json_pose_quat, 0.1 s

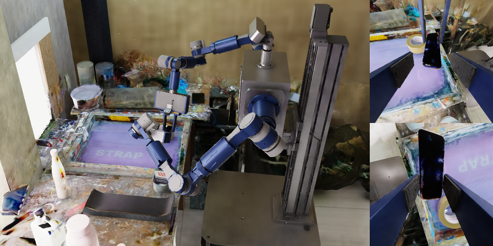R 405 -36 274, 8 33 -94, 97 -23 0, 38. L 424 52 294, -17 -79 -59, -98 20 1, 66. Camera 110 1492 1367, 12 -82 -56, -99 -14 0
{"right": {"position": [0.405, -0.036, 0.274], "rotation": [0.108, -0.772, -0.612, -0.137], "gripper": 0.038}, "left": {"position": [0.424, 0.052, 0.294], "rotation": [0.352, 0.566, -0.689, 0.283], "gripper": 0.066}}

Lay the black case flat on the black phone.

{"right": {"gripper": 0.018}, "left": {"position": [0.429, 0.076, 0.306], "rotation": [0.348, 0.567, -0.691, 0.283]}}
